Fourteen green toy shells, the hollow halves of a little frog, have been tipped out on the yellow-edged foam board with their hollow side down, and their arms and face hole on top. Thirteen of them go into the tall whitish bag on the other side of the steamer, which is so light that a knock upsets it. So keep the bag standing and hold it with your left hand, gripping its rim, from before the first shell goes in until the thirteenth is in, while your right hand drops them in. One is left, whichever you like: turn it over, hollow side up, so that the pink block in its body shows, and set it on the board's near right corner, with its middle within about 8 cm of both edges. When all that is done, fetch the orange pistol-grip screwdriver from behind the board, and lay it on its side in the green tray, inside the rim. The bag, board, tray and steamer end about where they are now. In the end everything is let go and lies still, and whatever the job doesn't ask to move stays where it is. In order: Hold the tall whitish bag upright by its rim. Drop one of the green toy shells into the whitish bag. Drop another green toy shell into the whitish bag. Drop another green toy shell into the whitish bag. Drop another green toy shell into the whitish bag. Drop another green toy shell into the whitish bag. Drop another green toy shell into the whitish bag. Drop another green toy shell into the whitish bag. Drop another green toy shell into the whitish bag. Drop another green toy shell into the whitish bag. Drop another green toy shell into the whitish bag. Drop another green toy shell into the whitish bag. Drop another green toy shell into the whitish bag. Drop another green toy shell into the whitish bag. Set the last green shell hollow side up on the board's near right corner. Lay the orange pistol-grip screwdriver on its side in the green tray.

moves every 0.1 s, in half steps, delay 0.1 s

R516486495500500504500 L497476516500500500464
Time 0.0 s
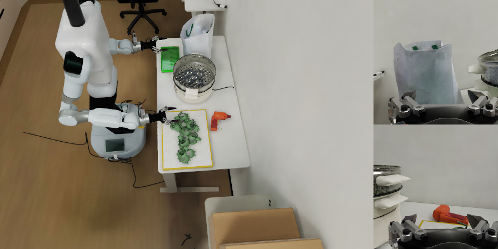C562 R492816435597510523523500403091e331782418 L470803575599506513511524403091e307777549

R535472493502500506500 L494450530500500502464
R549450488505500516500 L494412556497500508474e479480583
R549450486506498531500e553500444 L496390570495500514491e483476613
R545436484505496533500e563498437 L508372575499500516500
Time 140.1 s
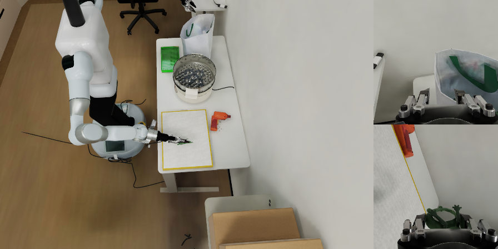C562 R505819386596526489522406474058e381732362 L515764616568573499489509401044e380679632

R476482468426482502490 L410460467511544509500e419486506
R476488468426484502490 L413464465513544509500e432466493
R475490462426486502490 L412466469515546509500
R466496445423488506490 L411474463513546509500
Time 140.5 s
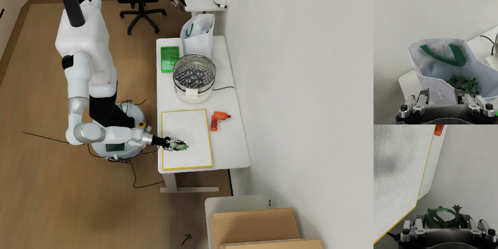C562 R499817379597520488523410538058e378731362 L494757608558580482452516414044e364676633

R480504472456496504490e360584521 L452482478508524505500e474450478
R460512453437498505490e343596535 L452486474508526505500e483430466
R436528419415500509490e344592544 L429494460515540509500
R426536398399500510490e366578547 L418496447515544509500
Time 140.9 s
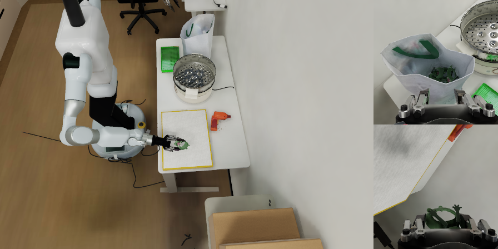C562 R500816381598518492519422560058e367738364 L483755602550583475434518427044e358668629

R430548400391500509490e396574550 L427506430513540509500
R437558411389498511490e424572552 L436516423511536509500e498462476
R451576432401498510490e453580556 L458520426507528507500e512468481
R464590451413498509490e477588560 L475524442506518504500
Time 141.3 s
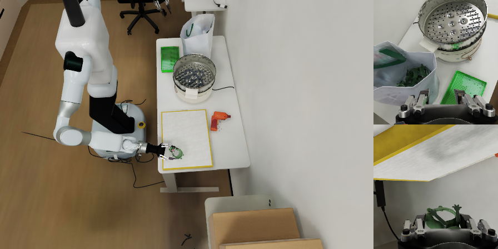C562 R491824369598515485519469593058e353750371 L470756589537588470415519450044e356661625

R478586474451500506490e489582559 L488516469504508502500
R495566494488502501490 L495506490
R504538500
R506524500e491542539
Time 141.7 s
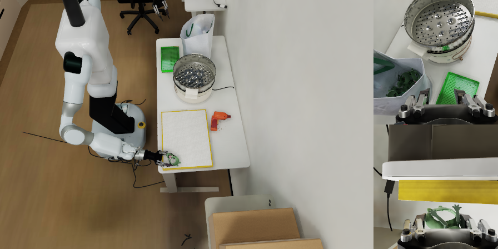C562 R486838364597514482519499598058e350763380 L467758583534589470412519456044e358659623

R506510502500500500527e483536537
R504504498502504500527 Le503488492
R502502502502502500523 Le503488492
R504500504500500500507e495508510
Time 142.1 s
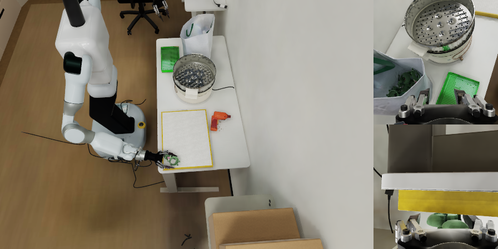C562 R487841363597513481519499598080e348768385 L467758583534589470412519456044e358658623

R504498504
R504500504
R504500504
R502500502
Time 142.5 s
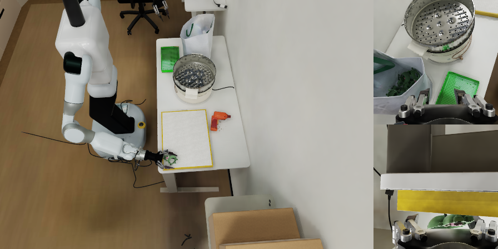C562 R487841363597513481520499598084e348768386 L467759583534589470412519456044e358658623

R502498502
hold
hold
hold
